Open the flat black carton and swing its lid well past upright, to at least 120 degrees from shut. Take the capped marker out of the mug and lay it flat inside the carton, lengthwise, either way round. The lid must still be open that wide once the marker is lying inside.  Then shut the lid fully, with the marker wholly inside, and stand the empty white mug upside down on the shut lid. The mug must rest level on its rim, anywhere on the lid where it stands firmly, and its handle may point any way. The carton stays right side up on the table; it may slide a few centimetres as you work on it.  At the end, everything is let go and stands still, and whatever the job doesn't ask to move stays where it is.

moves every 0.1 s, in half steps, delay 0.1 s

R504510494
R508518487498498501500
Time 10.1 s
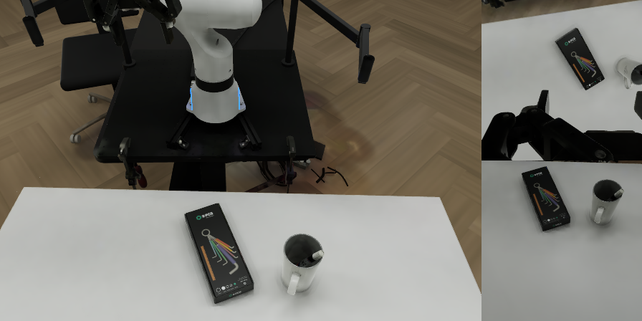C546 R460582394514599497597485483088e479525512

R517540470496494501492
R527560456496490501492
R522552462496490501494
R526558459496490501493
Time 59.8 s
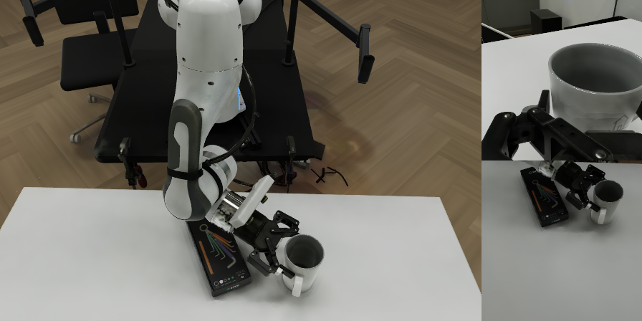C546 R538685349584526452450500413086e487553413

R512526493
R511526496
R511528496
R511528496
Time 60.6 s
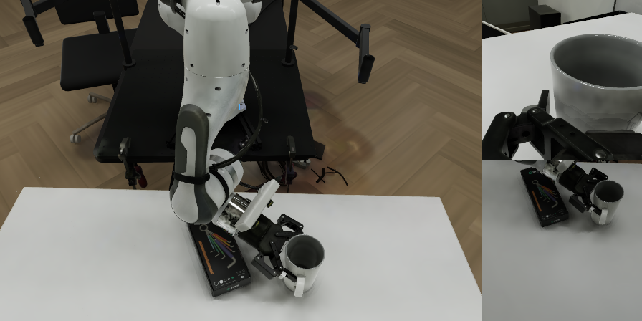C546 R540689348583528451449500414086e489555412

R495498498
R496496499
R496496499
R496496501
R496496501
R496496501
R496496501
R496496501
R496496501
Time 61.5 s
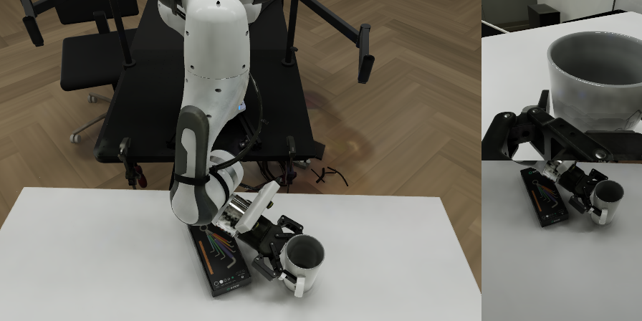C546 R539689348582528451449500414086e489555412

R499496503
R501496502
R501496502
R501496502
R501496504499498498460
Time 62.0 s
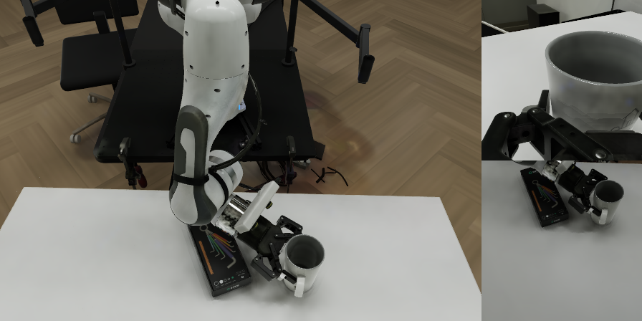C546 R539689348582528451449500414086e489555412

R501496504499498498460
R501496504499498498460
R501496502499498498460
R501496502499498498460
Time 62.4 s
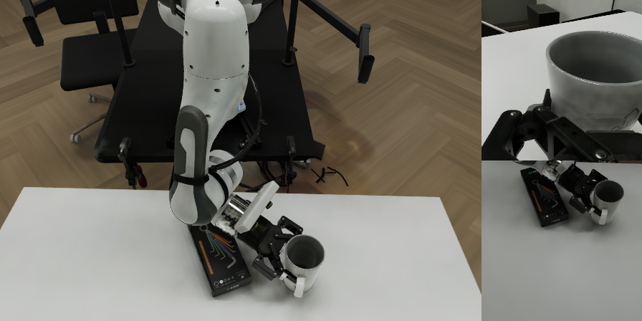C546 R539689348582528451449500414079e489555412

R501496502499498498460
R501496502
R501496502
R502496499
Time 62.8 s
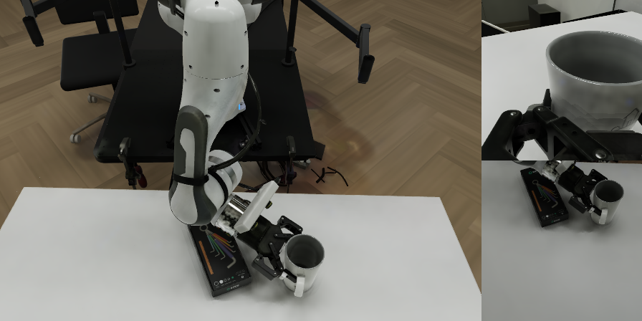C546 R539689348583528451449500414079e489555412

R502496499
R502496499
R502496499
hold
hold
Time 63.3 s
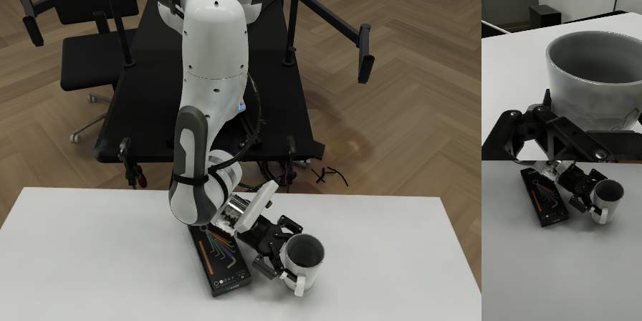C546 R539689348583527452450500414079e489555412

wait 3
R499494498
R497488499
R494470500
R490450502
R483420506488496509490
R476398509478494514490
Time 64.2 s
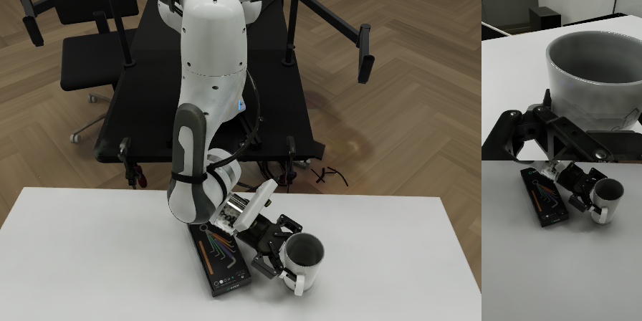C546 R538685348583527452450499413079e488552414

R471390513468490522490
R470392517463490526490
R475414518461488527490
R481436518461488529490
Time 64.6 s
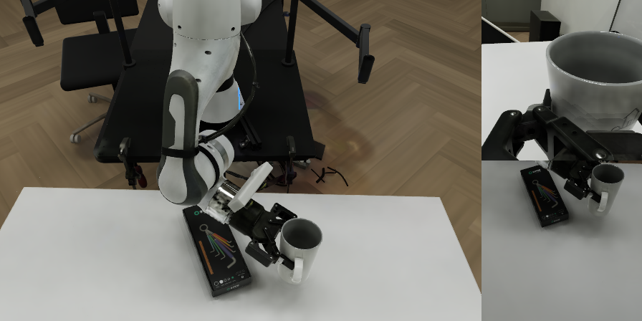C546 R534671348584525451455480413079e486543422

R490464514448484538490
R497484510433480545490
R501496508415472558490
R504500505399468566490
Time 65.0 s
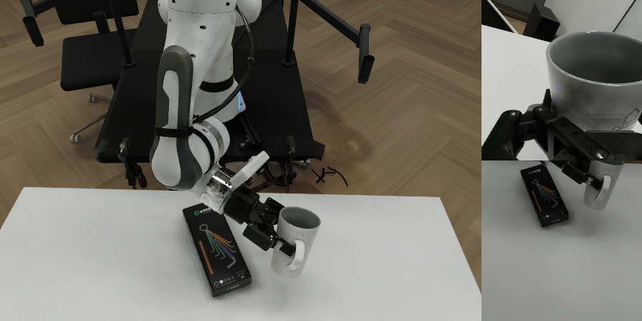C546 R532666350583525451470446421079e486539426

R505500502388464572490
R504498501382462574490
R503496497380462573490
R503494497380462573490
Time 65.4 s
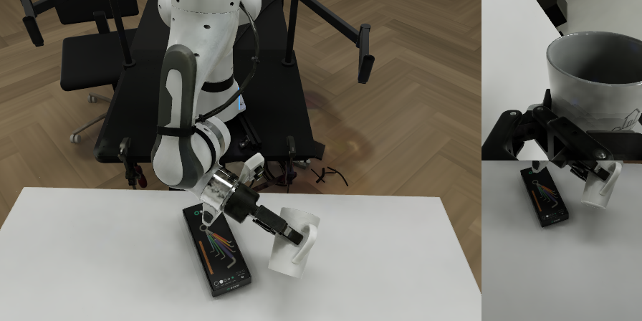C546 R533667350584527452509407464079e487538427

R503492497377462572490
R503492497377462572490
R502494495388466566490
R502494495398470560490
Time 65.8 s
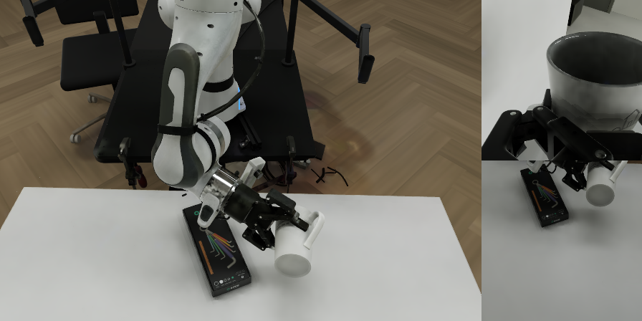C546 R533667351584527453543414527079e489538427

R501496496417474547490
R496496495434476536490
R487498498447472525490
R478500504456468520490
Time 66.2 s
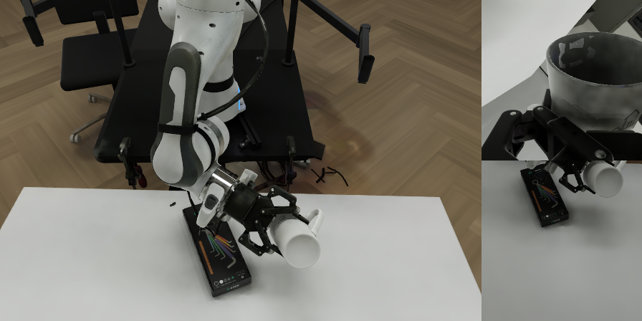C546 R532666352585526454551439560079e489539427

R469506503462462514490
R461510499469460509490
R456516497472458504490
R454520495473456501490
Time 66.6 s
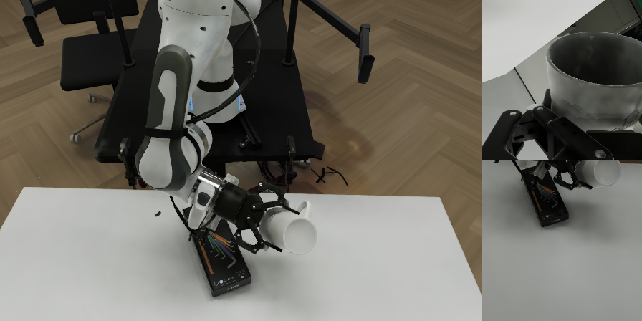C546 R527664355592524468540451577080e487541424

R456522495473456501490
R456524495472456499490
R457522494471456498490
R460522495471454498490
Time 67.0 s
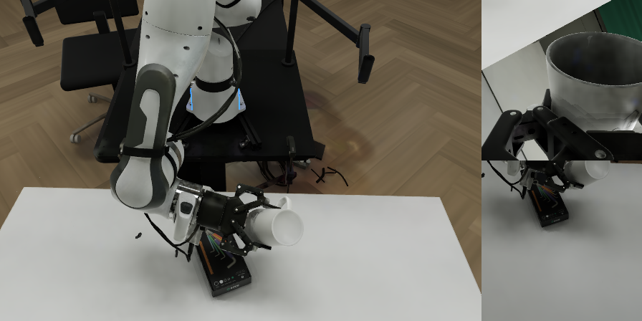C546 R520665358597520486522460589080e483547418

R458522496473454495490
R458520496472454493490
R457520494471454491490
R456522495471456491490
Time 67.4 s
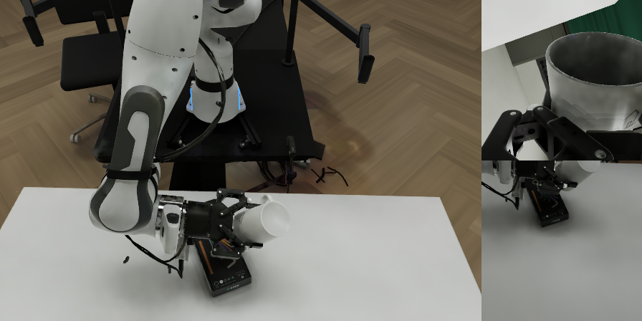C546 R513666360598517505500470595080e479554412

R456522495473456489490
R456520497472454487490
R456520497473454484490
R458520496472454482490
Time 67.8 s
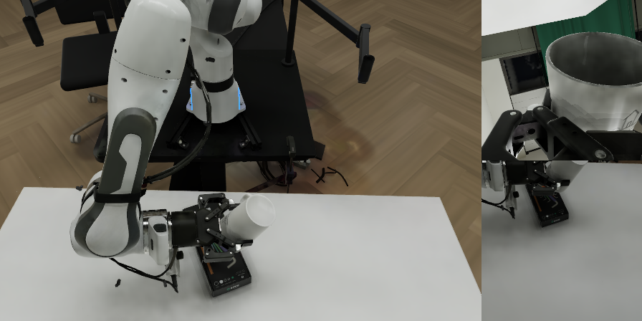C546 R506667363596514524479481596080e475563408

R462524495472456480490e452588468
R464528494469458479490e447588472
R471538489476464481490
R476546487484472485490
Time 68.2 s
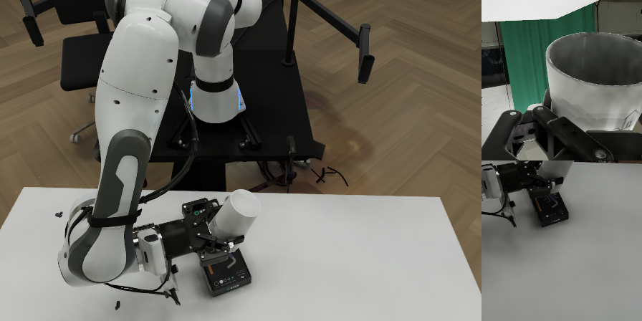C546 R499669365590511542459493591080e470572404

R488542485488480490490
R499544485490486491490e466564489
R505540485491490493490e464552494
R506536481491494493490
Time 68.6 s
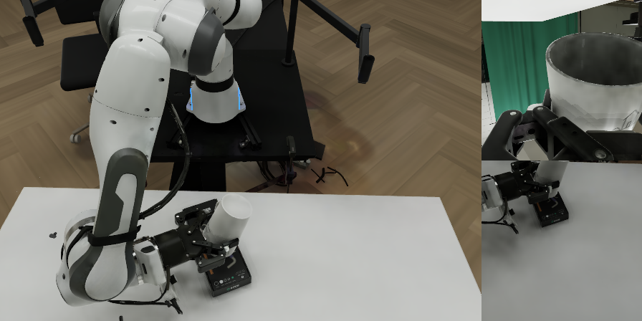C546 R497674367587509549451496587080e466579403

R504534477492498495490
R506530475492500496490
R509530478493500498490e472532499
R511530479493498498490e469530503
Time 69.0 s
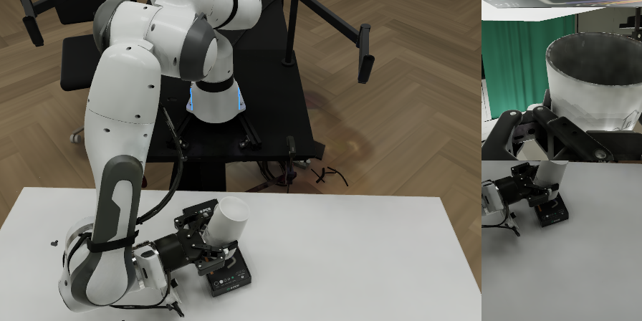C546 R496677366587508549451497587080e462582403

R511530477495500498490
R510524475
R510522475
R511522477
